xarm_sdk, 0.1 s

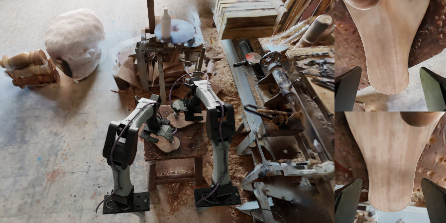R 426 -153 40, -5 24 -97, 99 14 -2, 85. L 324 79 51, -14 -20 -97, -84 55 1, 86. Camera -118 26 952, 54 -3 -84, -6 -100 0
right.set_servo_cartesian([425.6, -153.1, 39.9, -179.1, -14.0, 98.1])
right.set_gripper_position(835)
left.set_servo_cartesian([324.4, 79.4, 50.9, 179.6, -13.7, -123.1])
left.set_gripper_position(843)

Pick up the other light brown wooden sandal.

right.set_servo_cartesian([426.8, -150.6, 38.2, -179.1, -13.7, 98.6])
right.set_gripper_position(850)
left.set_servo_cartesian([327.4, 76.2, 39.4, 179.8, -13.5, -124.0])
left.set_gripper_position(850)
